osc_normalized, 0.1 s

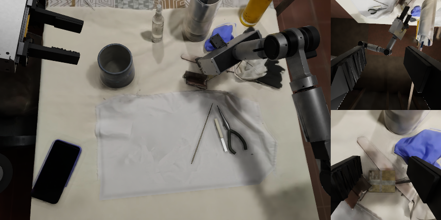R 637 -156 52, 41 18 -89, 49 -87 5, 66. L 530 166 333, -8 -92 -38, 100 -6 -7, 56. Camera 265 49 770, 28 -8 -96, -7 -100 6

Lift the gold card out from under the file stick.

[0.002, 0.002, 0.009, 0.000, 0.000, 0.000, -0.84, 0.000, 0.000, 0.000, 0.000, 0.000, 0.000, -0.57]
